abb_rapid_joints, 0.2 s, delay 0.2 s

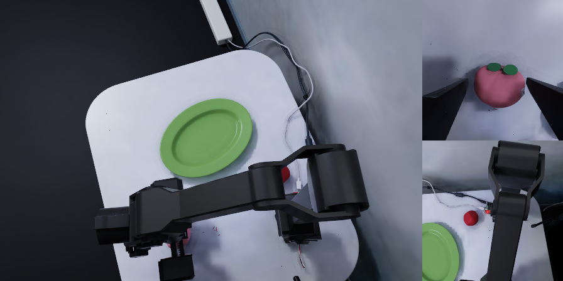R joints 76 92 52 -52 0 -4, 237 -59 32, -4 0 -100, -17 -99 0, 85. Camera 199 45 798, -11 -33 -94, -95 32 0
MoveAbsJ [76.1,91.7,51.5,-51.9,0.3,-4.2], vmax, fine, tool0;
g_MoveTo 85.0;

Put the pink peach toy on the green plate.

MoveAbsJ [76.1,91.6,51.6,-51.9,0.3,-4.2], vmax, fine, tool0;
g_MoveTo 42.6;
